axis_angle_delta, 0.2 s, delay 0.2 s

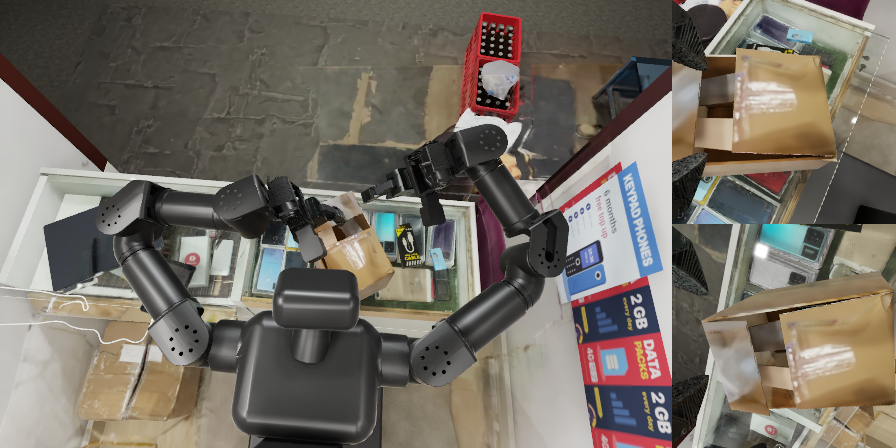R 416 -125 341, 5 45 -89, -42 82 39, 73. L 312 -5 331, 8 -33 -94, -41 85 -34, 75. Camera -50 -42 1289, 38 2 -93, 7 -100 1

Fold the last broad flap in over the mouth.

right position: 0.1 -0.6 0.4; rotation: 0.12 -0.21 -0.97 0.5; gripper: 9.5
left position: 0.3 0.4 0.6; rotation: -0.56 -0.21 0.80 0.7; gripper: 9.5
